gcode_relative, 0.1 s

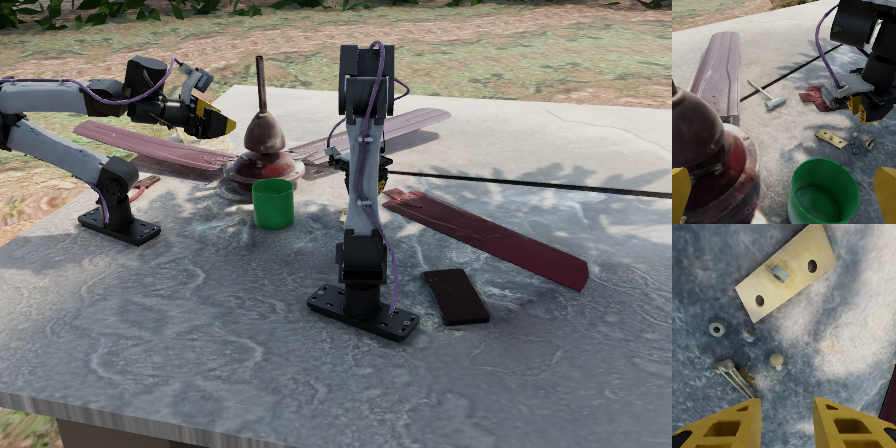R 306 -143 65, 1 1 -100, 97 -23 1, 22. L 181 138 237, 82 -51 -26, -52 -85 6, 92. Camera -837 -781 711, 74 47 -48, 53 -85 -1

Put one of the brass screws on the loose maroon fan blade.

T1 G91 G1 X0.0 Y-0.2 Z-2.6 A-0.1 B0.1 C-0.1 S22.3
T2 G91 G1 X3.1 Y7.0 Z11.0 A1.8 B1.1 C-3.2 S93.0
